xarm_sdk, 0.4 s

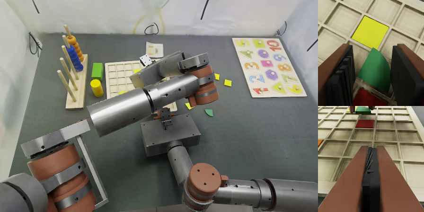R 470 91 28, 92 16 -37, 17 -99 0, 0. L 602 132 33, 49 33 -81, 56 -83 0, 24. Camera 205 163 564, 46 -12 -88, -8 -99 9
right.set_servo_cartesian([469.8, 91.4, 28.4, 179.7, -68.3, 10.0])
right.set_gripper_position(0)
left.set_servo_cartesian([601.7, 132.4, 32.6, -179.9, -36.1, 33.9])
left.set_gripper_position(287)

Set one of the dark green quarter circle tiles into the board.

right.set_servo_cartesian([469.3, 90.3, 26.4, 179.0, -67.5, 10.6])
left.set_servo_cartesian([600.8, 129.1, 30.0, -180.1, -36.1, 33.9])
left.set_gripper_position(229)
